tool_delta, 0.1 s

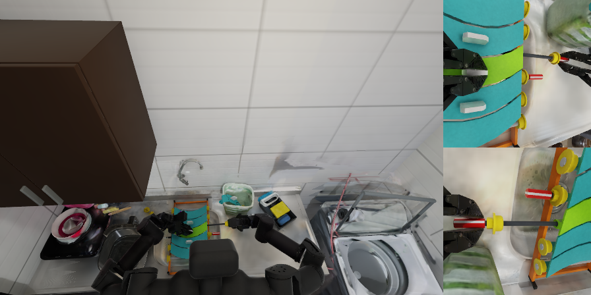R 106 1308 565, -42 85 31, -9 -38 92, 17. L -162 1269 493, 59 81 4, 8 -1 -100, 8. Camera 1352, 2 72 70, 100 -3 0

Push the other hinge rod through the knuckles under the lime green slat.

R504500502500500500483 L500500500500500500492
